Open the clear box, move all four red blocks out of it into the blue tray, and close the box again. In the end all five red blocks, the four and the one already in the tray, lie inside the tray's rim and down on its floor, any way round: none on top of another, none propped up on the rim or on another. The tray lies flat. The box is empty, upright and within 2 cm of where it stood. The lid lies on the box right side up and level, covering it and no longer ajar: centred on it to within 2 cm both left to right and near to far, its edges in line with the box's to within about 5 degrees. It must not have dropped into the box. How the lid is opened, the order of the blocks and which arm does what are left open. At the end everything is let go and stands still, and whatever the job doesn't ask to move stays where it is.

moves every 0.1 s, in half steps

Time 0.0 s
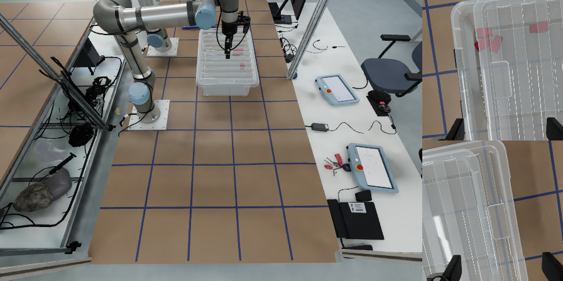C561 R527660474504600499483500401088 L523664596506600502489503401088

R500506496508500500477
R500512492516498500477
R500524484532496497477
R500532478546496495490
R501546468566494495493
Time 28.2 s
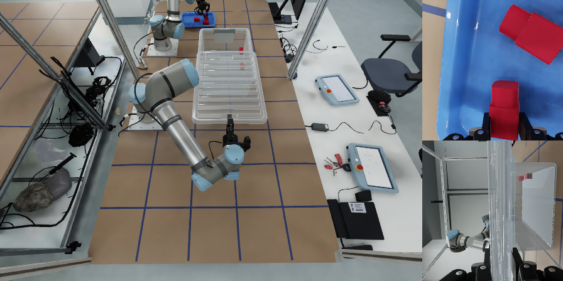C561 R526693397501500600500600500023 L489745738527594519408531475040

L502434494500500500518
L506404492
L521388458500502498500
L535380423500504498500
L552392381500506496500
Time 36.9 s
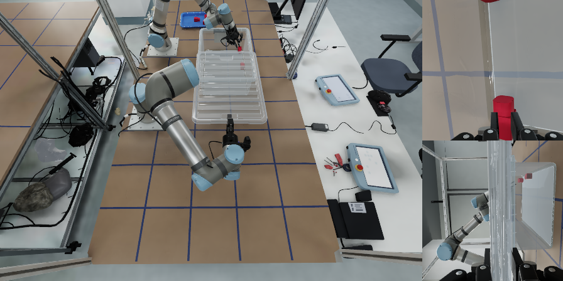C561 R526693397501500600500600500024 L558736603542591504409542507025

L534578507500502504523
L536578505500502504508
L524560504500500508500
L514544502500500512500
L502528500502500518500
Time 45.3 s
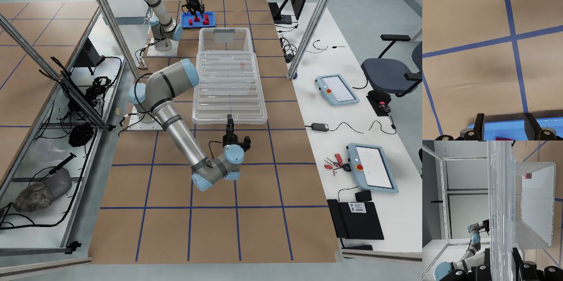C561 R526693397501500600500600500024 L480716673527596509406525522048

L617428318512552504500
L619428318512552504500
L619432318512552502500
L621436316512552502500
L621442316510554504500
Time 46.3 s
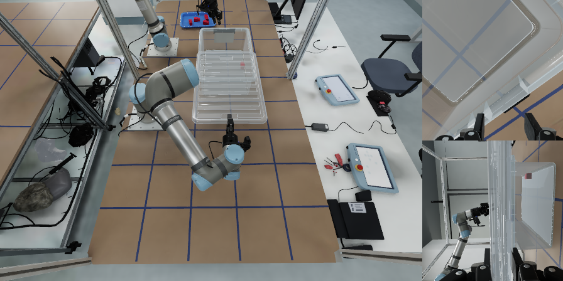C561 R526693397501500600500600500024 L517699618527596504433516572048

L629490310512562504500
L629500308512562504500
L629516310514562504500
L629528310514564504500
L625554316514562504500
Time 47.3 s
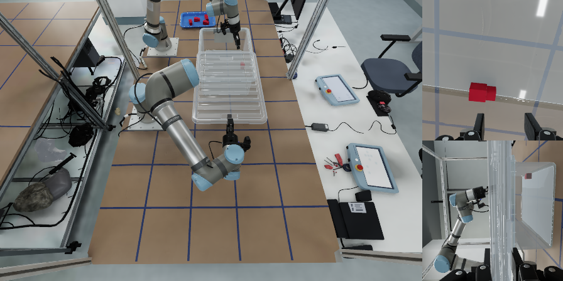C561 R526693397501500600500600500024 L553714566525597500488503599048

L559622421506530502500
L545604445504522500500
L529572468504514500500
L518546482502508500500
L510526490
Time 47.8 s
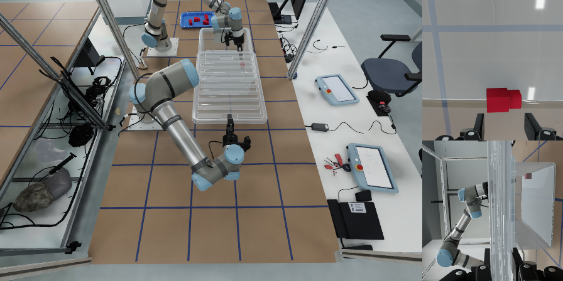C561 R526693397501500600500600500024 L559728558524597500499501600048

L506514494
L504508496
L502504498
hold
hold
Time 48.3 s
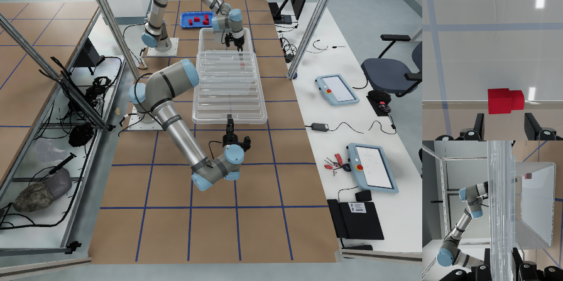C561 R526693397501500600500600500024 L559729558524597500500500600048

hold
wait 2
L504512502500500500526
L508526504500500500526
L516552508500498500526
L524576514500498500526
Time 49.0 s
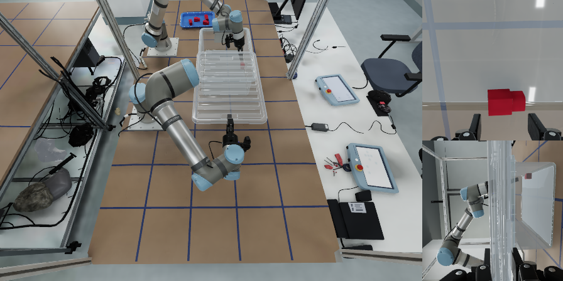C561 R526693397501500600500600500024 L560732558524597500500500600062

L526586514500498500519
L524588512
L520580508
L518572506
L512552504
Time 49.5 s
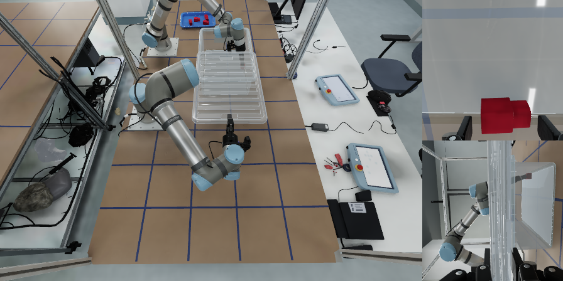C561 R526693397501500600500600500024 L564744559524597500499500600074

L508534502
L504518502
L502508500
hold
hold
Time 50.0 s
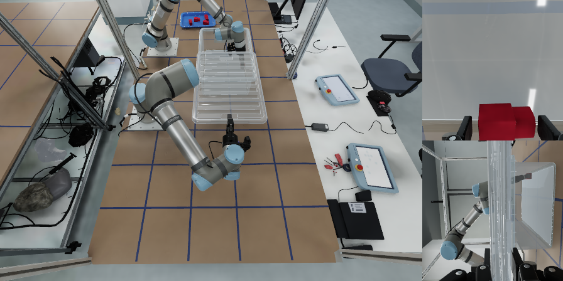C561 R526693397501500600500600500024 L565748560524597500499500600074

hold
hold
hold
L500498500500500500460
L500496500500500500460
L500496500500500500460
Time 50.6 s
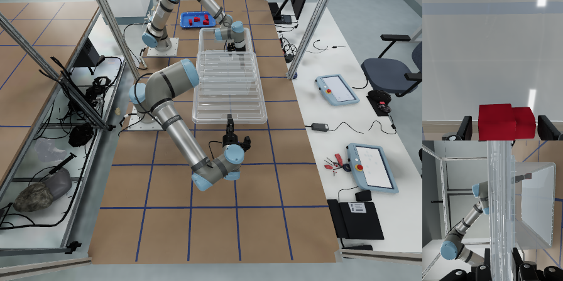C561 R526693397501500600500600500024 L565748560524597500499500600070

hold
L500498500500500500460
L500500500500500500460
L500500500500500500460
L500500500500500500460
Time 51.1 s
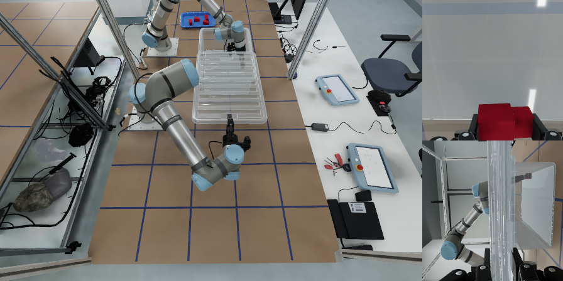C561 R526693397501500600500600500024 L565747560524597500499500600056

L498484500
L494470500
L484436508500502500490
L476408514
L463374537500508500490
L453352555500512500490
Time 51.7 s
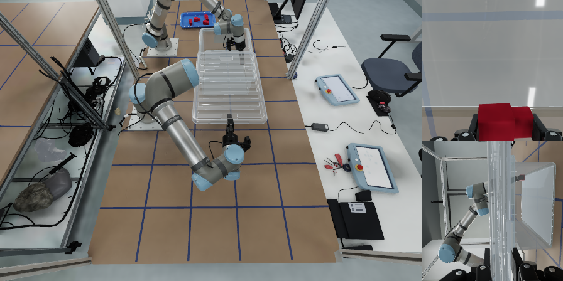C561 R526693397501500600500600500024 L562736561524597500500500600056

L443334573500518500490
L437326585500520500490
R500500516 L426334603500524500490
R501498534 L416344619500526500490
R501498572 L404370640500528500490
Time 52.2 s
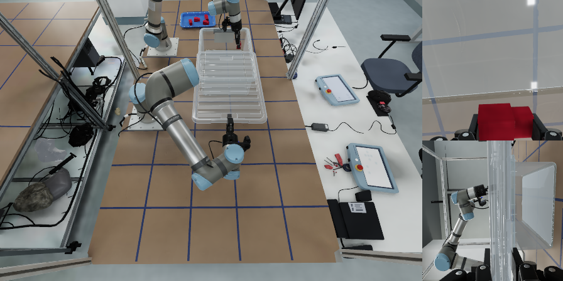C561 R526693398501500600500600500024 L553711575524597497511500599056

R504496606 L397394654500528500490
R504496648 L389422668500530500490
R503496680 L385446676500530502490
R503496704 L381466680500530502490
R504496718 L379482682500530502490
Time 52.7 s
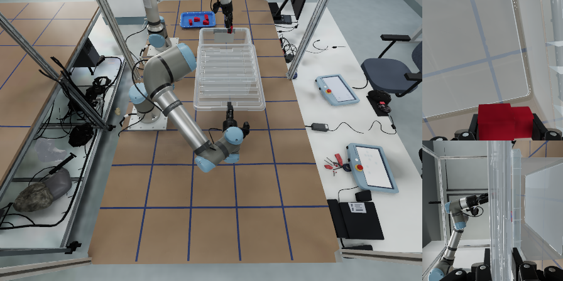C561 R527693420501500600500600500024 L537698601524597493526500596056

R502496726 L379492684500532500490
R502496730 L379500684500532500490
R502498730 L379502684500532500490
R502498732 L379504684500532500490
R502498730 L379508684500530500490
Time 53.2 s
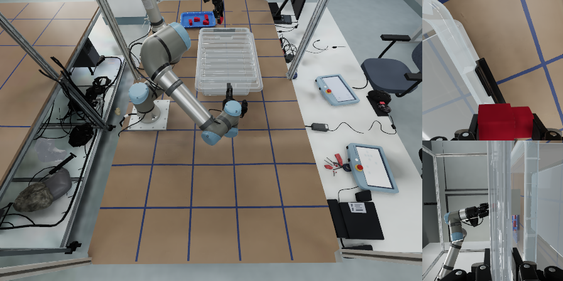C561 R528692455501500600500600500024 L519697629522597490542500591056

R500496730 L379510684500530500490
R499502712 L379516684500530500490
R499508694496498500490 L379520684500530500490
R498526644492498500490 L379528684498530500490
R500540600488498500490 L379536682498530500490
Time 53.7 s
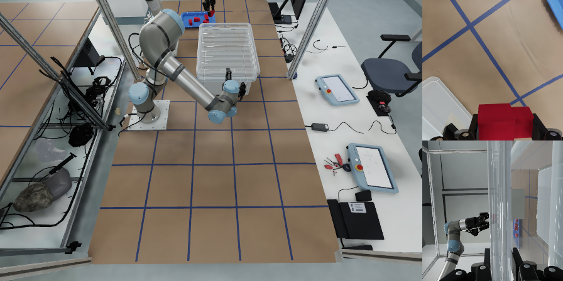C561 R528693485501502600500600498024 L502699658520597487556500583056

R499536560490500500490 L381544680498530500490
R501526532492500500490 L381552680498530500490
R500516516 L383562678498530500490
R500508508 L383570676498530500490
R500504504 L383576674500530500490
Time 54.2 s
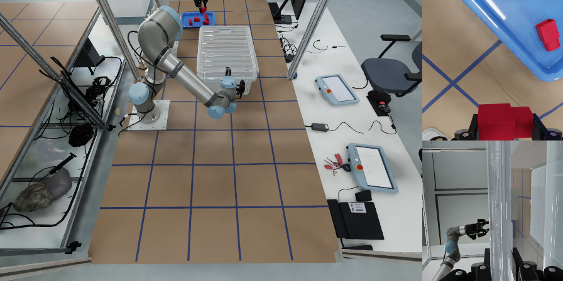C561 R528697490501505600500600495024 L484707685518597483568500574056

L385580674500530500490
L385582676500530500490
L387584676500530500490
L387586676500528500490
L387586674500528500490
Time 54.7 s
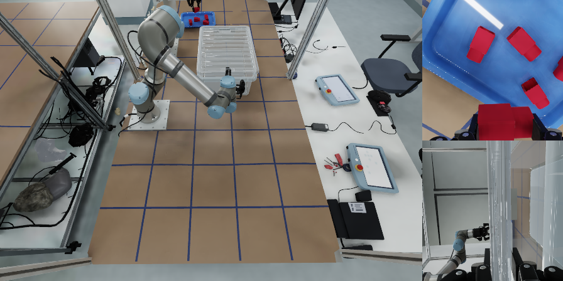C561 R528697490501506600500600494024 L467719712515597481578500562056

L393590664500526500490
L399594654500526500490
L418602621500520502490
L438606593500516502490
L459604561498510502490
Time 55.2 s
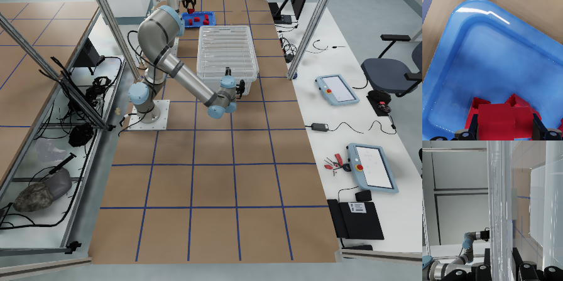C561 R528697490501506600500600494024 L454732733513597480585500553056

L475600536498506500490
L486590520
L492580508
L496560500
L498540498
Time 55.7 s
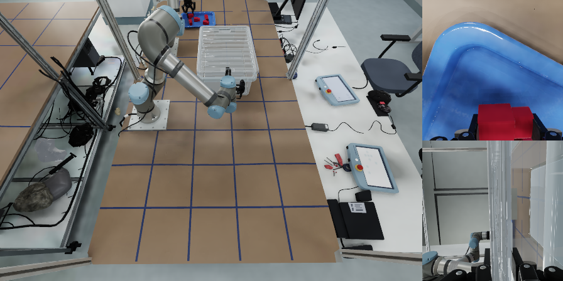C561 R528697490501506600500600494024 L452744736512597479586500551056

L498524498
L500516498
L500510498
L500504498
hold
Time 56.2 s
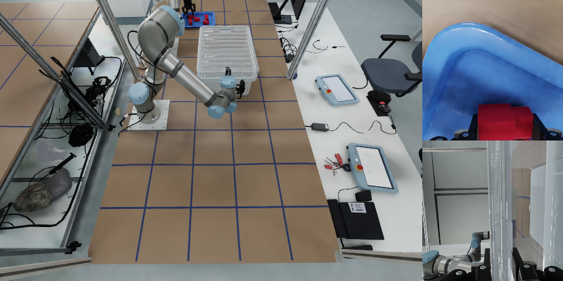C561 R528697490501506600500600494024 L451747736512597478586500551056

hold
L500496500
L500496500
L500496500
L500496500
L500496502
hold
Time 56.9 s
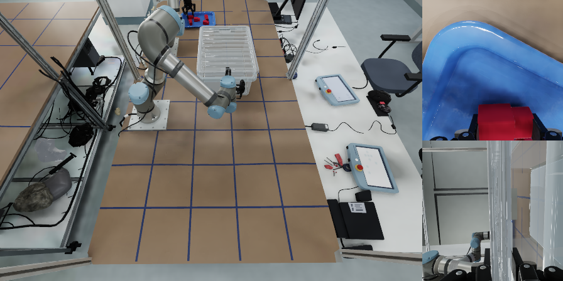C561 R528697490501506600500600494024 L451747736512597478586501551056

hold
hold
hold
R500500490500500500514 L500500500500500500518
R500500480500500500512 L500500500500500500518
R499502468500500500512 L500488502500500500518
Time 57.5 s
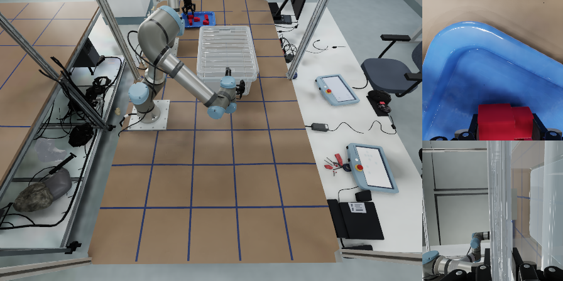C561 R528697489501506600499600494026 L451747736512597478586500551056

R499504460500500500512 L498476502500500500518
R499510452500500500506 L498448504500500500518
R499514448 L496426506500500500505
R499514442 L498396504
R499514436 L498372500
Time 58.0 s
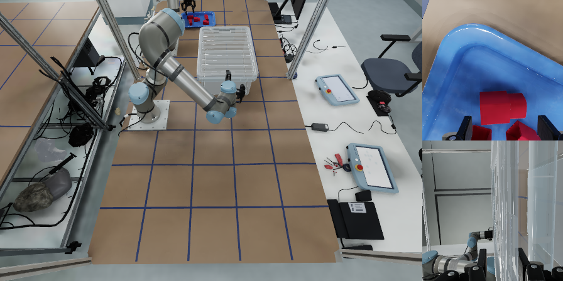C561 R528699482501506600499600495035 L451738737512597479586500551073

R499494424 L500368496
R499476416 L502368494
R499464422 L502390494
R499458430 L502410494
R499466450 L502440496
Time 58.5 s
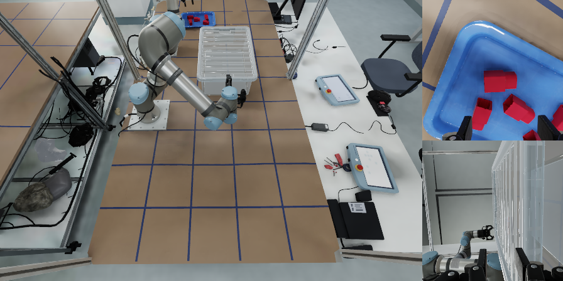C561 R528696471501505600499600495035 L451721737512597479586500551073

R499476468 L502462496
R500484482 L502480496
R500492492 L502490498
R500496496 L500496498
R500498500
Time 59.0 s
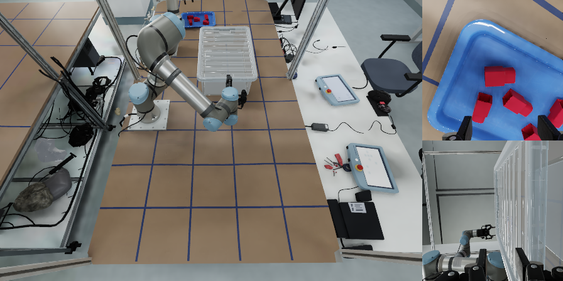C561 R528693467501505600499600495035 L451717736512597479586500551073

hold
R500502504
R500502504
R500502504
R500502504
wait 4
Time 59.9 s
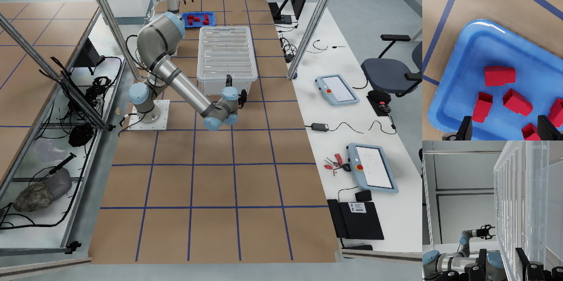C561 R528693468501506600500600494035 L451717736512597478586500551073

hold
hold
hold
hold
hold
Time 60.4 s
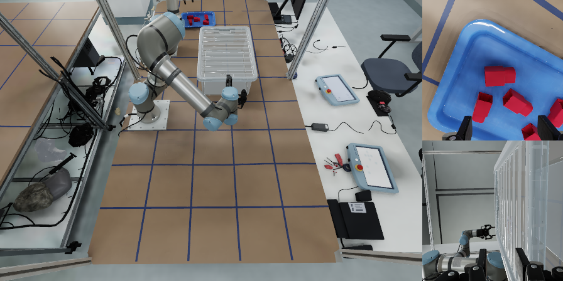C561 R528693468501506600499600494035 L451717736512597479586500551073

hold
hold
hold
hold
hold
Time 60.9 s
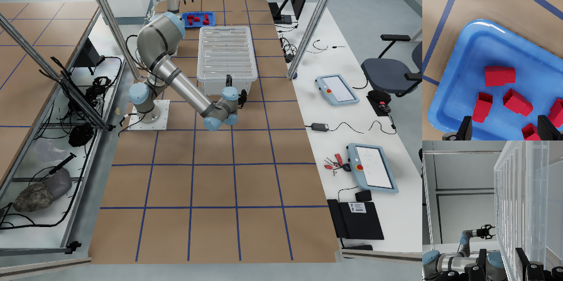C561 R528693468501506600499600494035 L451717736512597479586500551073

done
